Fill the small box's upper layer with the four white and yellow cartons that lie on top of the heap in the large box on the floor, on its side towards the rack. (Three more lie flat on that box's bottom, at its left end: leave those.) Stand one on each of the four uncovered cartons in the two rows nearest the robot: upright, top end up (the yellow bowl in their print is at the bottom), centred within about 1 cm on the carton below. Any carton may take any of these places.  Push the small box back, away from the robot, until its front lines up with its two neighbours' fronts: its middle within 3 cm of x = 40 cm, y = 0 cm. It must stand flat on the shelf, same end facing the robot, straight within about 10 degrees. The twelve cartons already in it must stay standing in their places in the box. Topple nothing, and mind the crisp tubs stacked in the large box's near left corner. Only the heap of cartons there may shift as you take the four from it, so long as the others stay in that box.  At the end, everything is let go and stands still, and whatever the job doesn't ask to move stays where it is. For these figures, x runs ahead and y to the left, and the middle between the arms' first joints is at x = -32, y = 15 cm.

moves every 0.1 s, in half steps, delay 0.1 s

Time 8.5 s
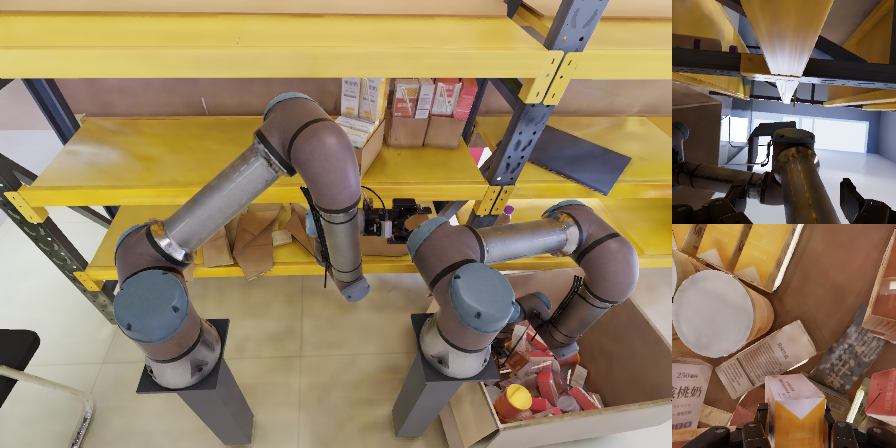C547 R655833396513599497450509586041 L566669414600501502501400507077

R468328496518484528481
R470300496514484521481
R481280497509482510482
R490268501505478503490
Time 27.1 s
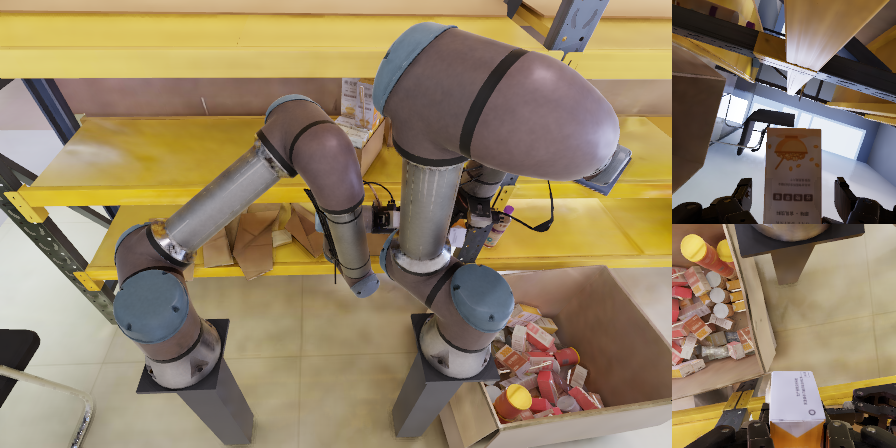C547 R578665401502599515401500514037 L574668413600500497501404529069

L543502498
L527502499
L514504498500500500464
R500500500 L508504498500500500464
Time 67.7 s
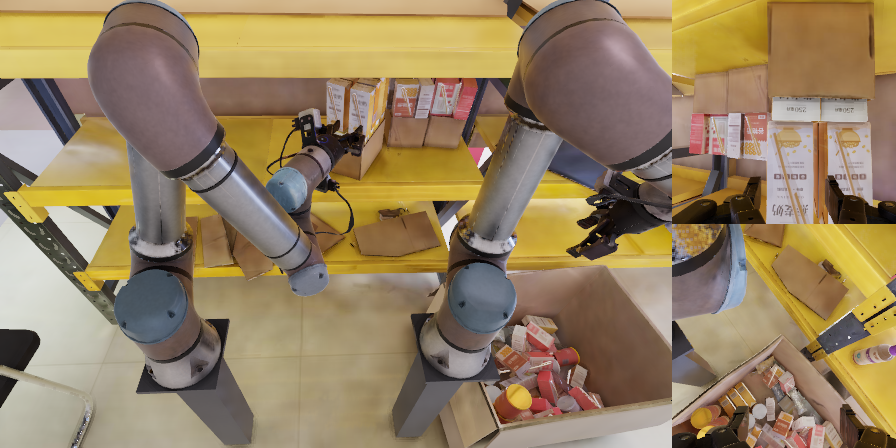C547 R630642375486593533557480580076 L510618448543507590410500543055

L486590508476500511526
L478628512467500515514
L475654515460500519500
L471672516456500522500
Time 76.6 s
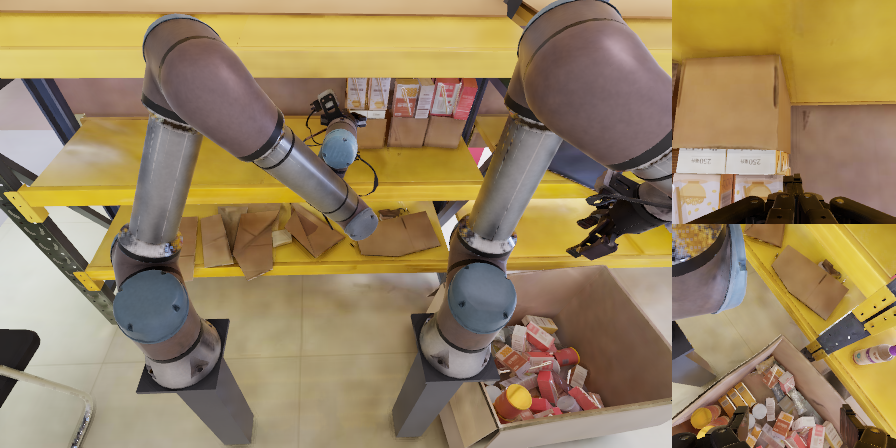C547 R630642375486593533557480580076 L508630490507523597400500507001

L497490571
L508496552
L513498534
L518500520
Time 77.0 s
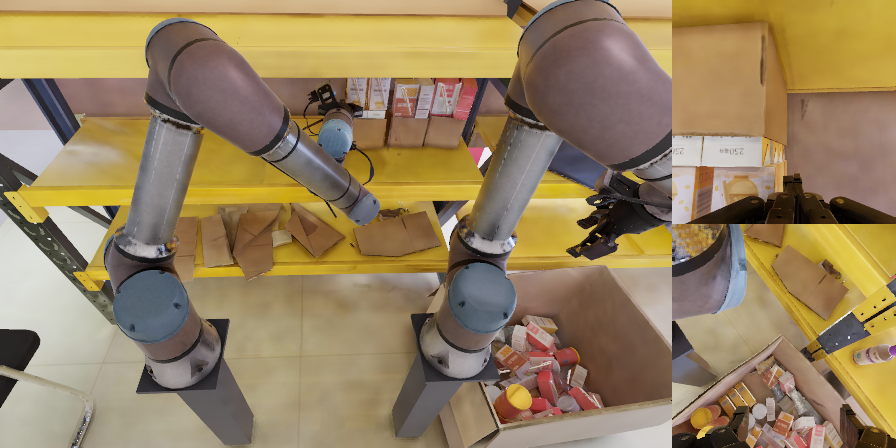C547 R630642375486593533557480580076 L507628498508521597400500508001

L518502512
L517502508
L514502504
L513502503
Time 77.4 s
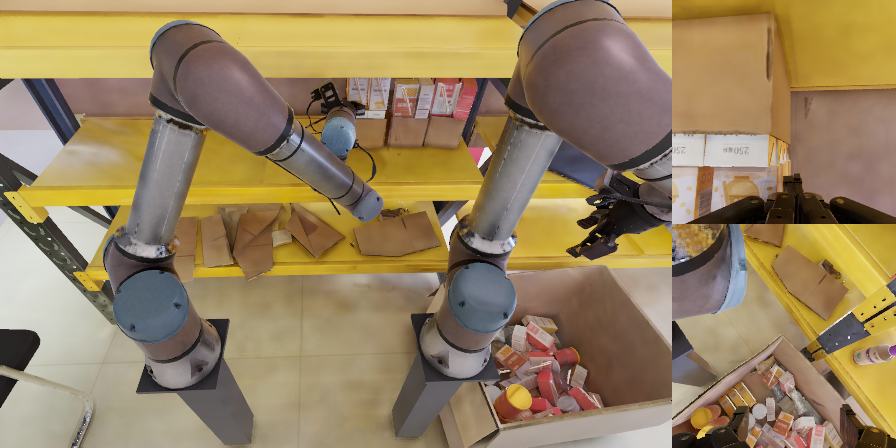C547 R630642375486593533557480580076 L508628500508521598400500508001

L511502501
L509502502
L506502500
R500500500 L504502501
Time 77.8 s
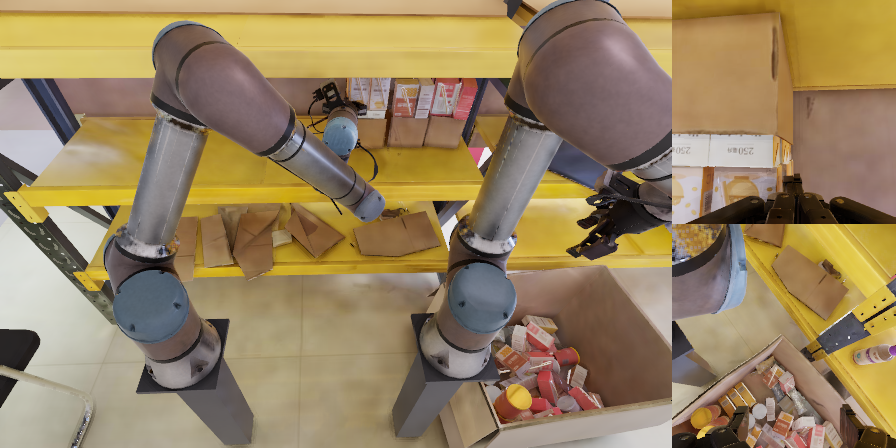C547 R630642375486593533557480580076 L510628500508521598400500508001

L498502499
L491502496
L481502491
L471502485
L474500466
L479500448
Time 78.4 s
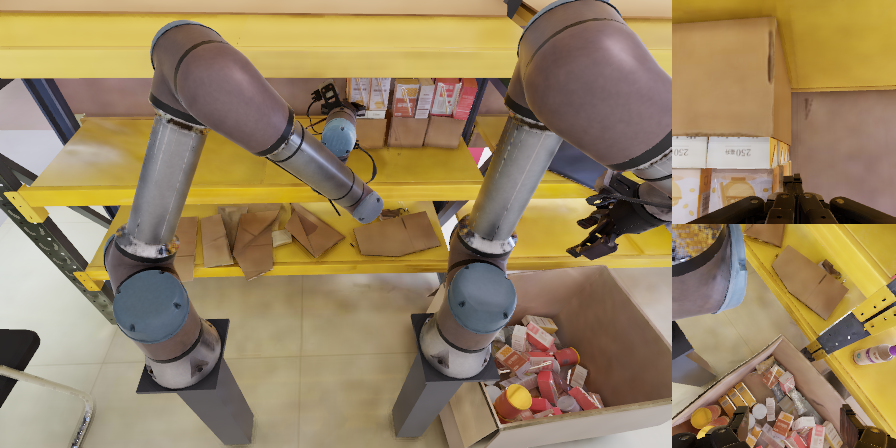C547 R630642375486593533557480580076 L508628499508521597400500508001

L496508424498500499500
L512514408496498499500
L538538406489494499500
L560558409484490500500
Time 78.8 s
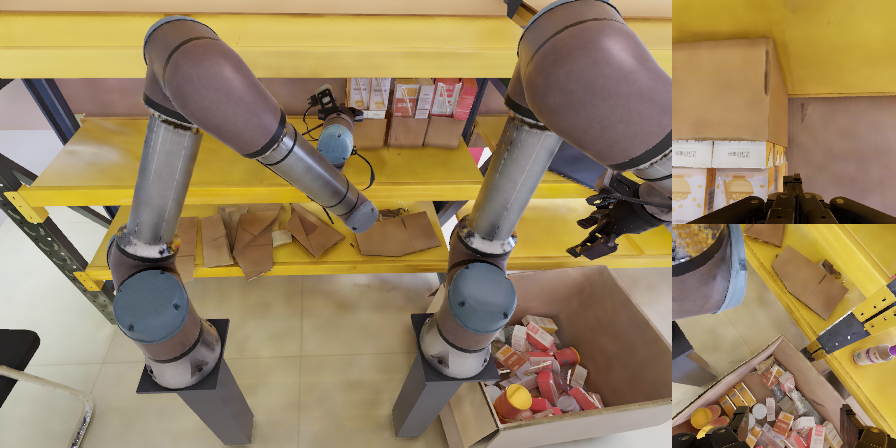C547 R630642375486593533557480580076 L507629491507522597400500507001

L583582411477486500500
L601600410473484501500
L603600415473484501500
L599596423475484501500
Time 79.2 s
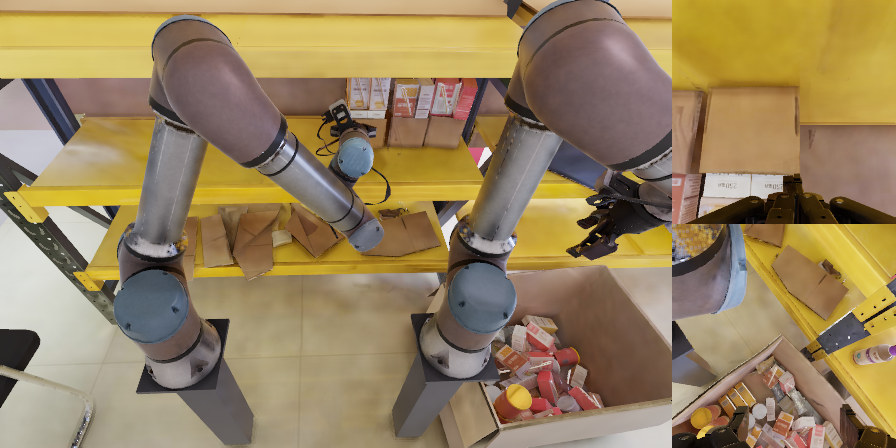C547 R630642375486593533557480580076 L516638481502531595400500502001

L578574439480488501500
L560556454485490500500
L540538470490494501500
L524522483494496500500
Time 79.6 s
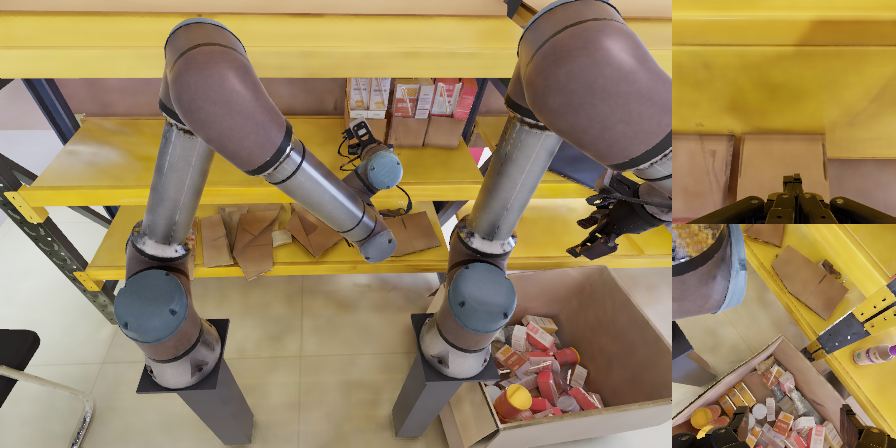C547 R630642375486593533557480580076 L526648473497539592400500497001

L514512490
L507506496
L504504499
hold
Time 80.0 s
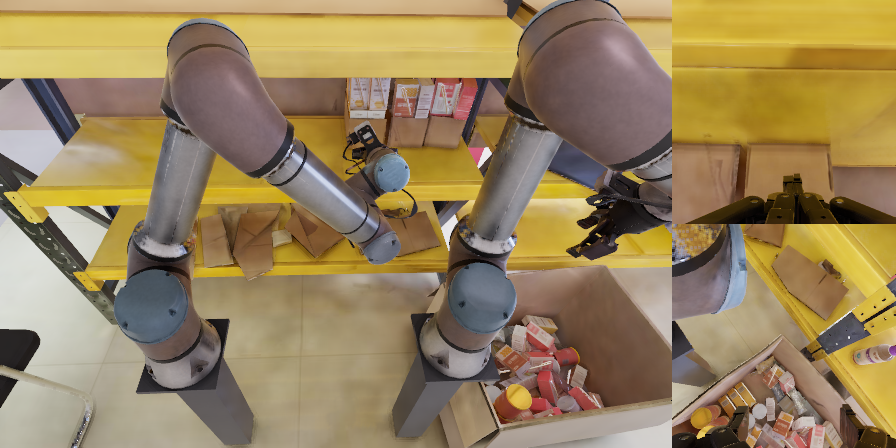C547 R630642375486593533557480580076 L528650471496541591400500496001

hold
hold
L502500499500500500540
L502500499500500500540
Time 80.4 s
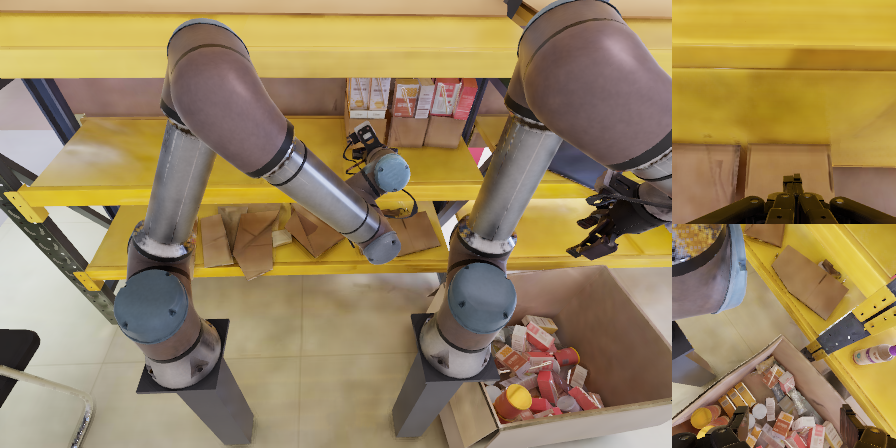C547 R630642375486593533557480580076 L528650471496541591400500496001

L502502499500500500540
L502502499500500500540
L502502499500500500540
L502502499500500500540
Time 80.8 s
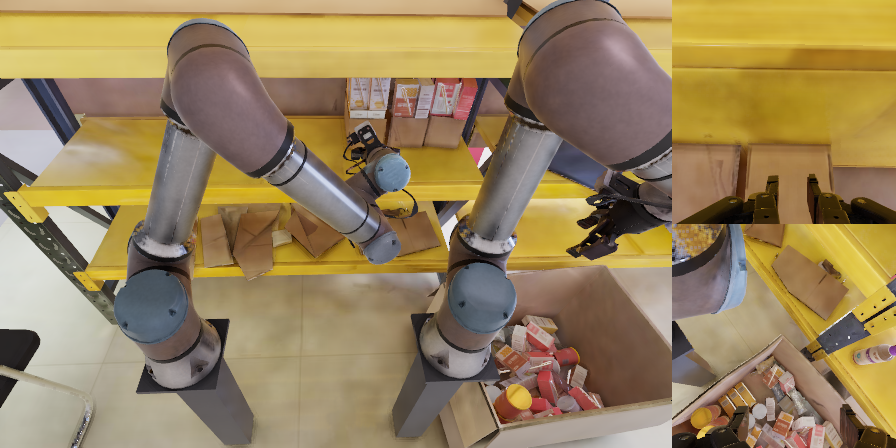C547 R630642375486593533557480580076 L528650471496541591400500496033

L502500499500500500540
L500500500500500500540
L500500500500500500540
L500500500500500500527
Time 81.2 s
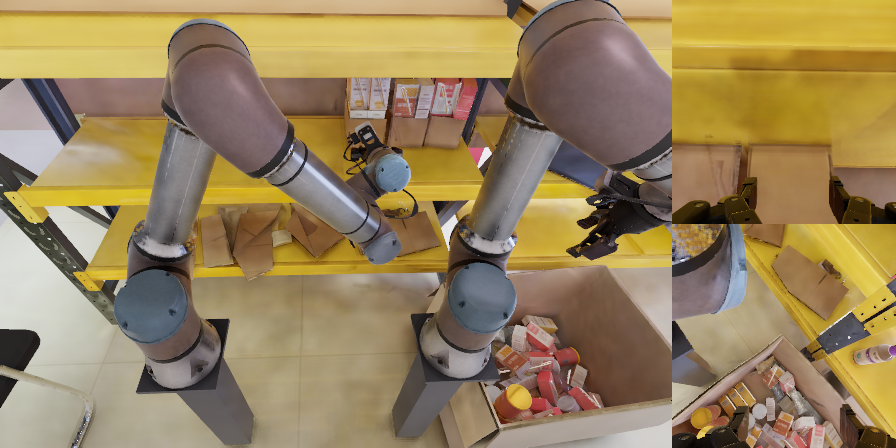C547 R630642375486593533557480580076 L528650471496541591400500496068

L500500500500500500513
L500500500500500500507
hold
hold
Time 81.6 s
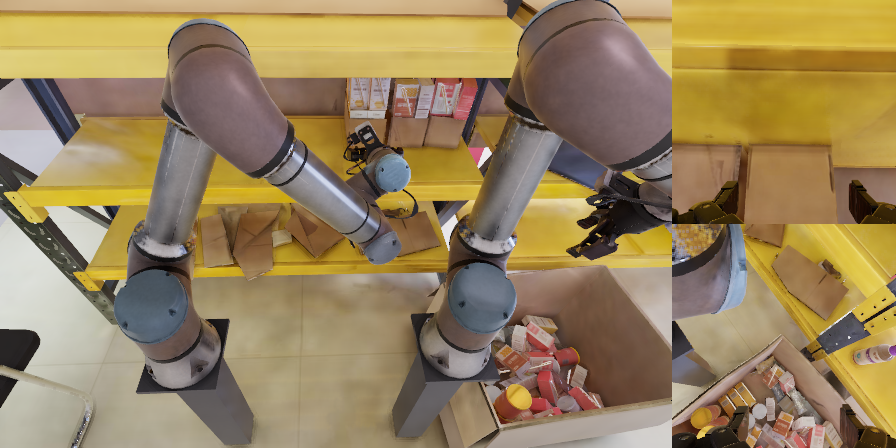C547 R630642375486593533557480580076 L528650471496541591400500495088

hold
hold
hold
hold
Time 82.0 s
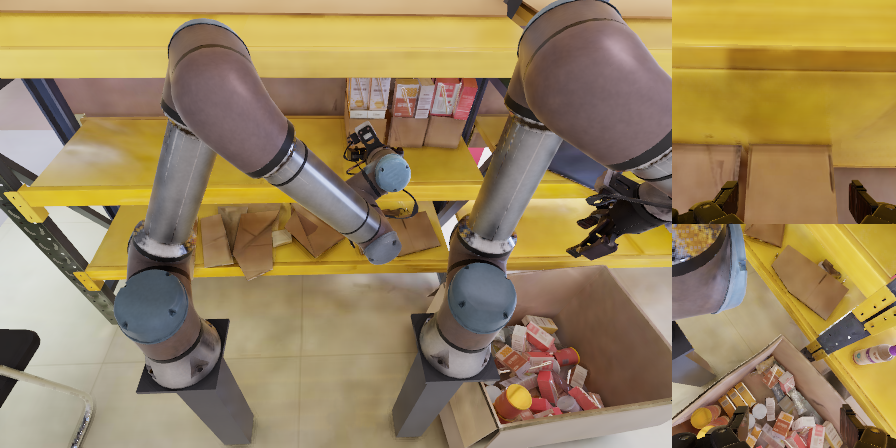C547 R630642375486593533557480580076 L528650471496541591400500495088

hold
hold
hold
hold
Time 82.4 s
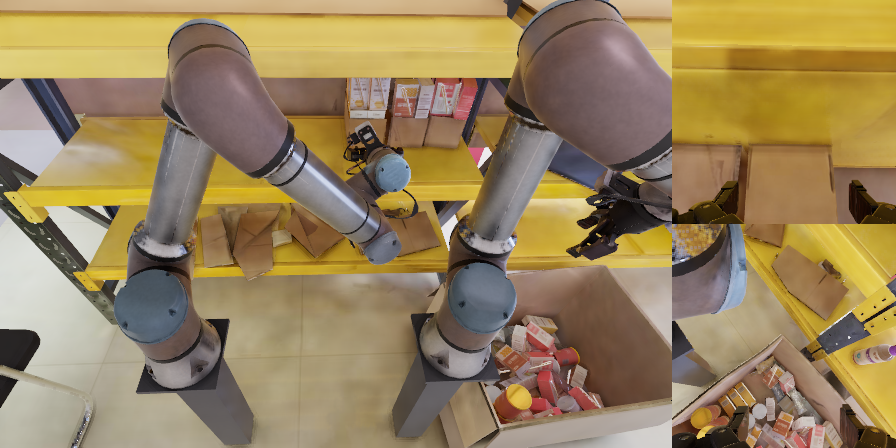C547 R630642375486593533557480580076 L528650471496541591400500495088

hold
hold
hold
hold
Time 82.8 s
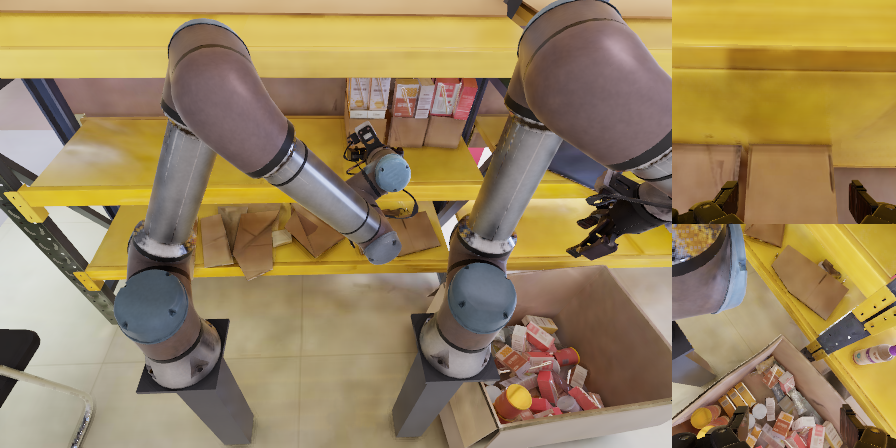C547 R630642375486593533557480580076 L528650471496541591400500495088

done
